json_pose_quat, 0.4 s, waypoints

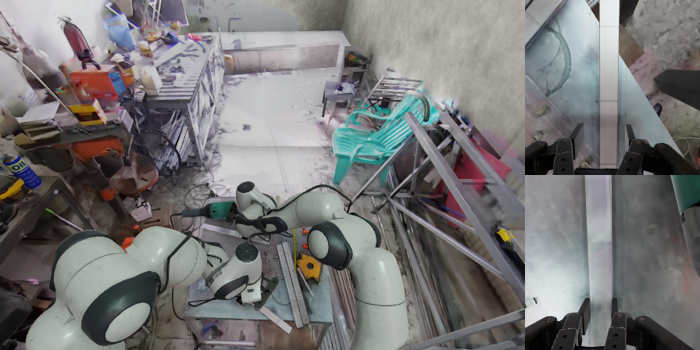R 588 51 16, 0 0 -100, 97 -25 0, 27. L 299 26 49, -2 1 -100, -82 57 2, 52. Camera -75 -44 1107, 70 3 -71, 2 -100 -2
{"right": {"position": [0.588, 0.051, 0.016], "rotation": [0.000, 0.790, 0.614, 0.001], "gripper": 0.027}, "left": {"position": [0.299, 0.026, 0.049], "rotation": [0.004, 0.462, -0.887, -0.009], "gripper": 0.052}}

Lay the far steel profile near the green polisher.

{"right": {"position": [0.589, 0.052, 0.016], "rotation": [0.001, 0.789, 0.614, 0.002], "gripper": 0.000}, "left": {"position": [0.293, 0.022, 0.038], "rotation": [0.000, 0.461, -0.887, 0.000]}}
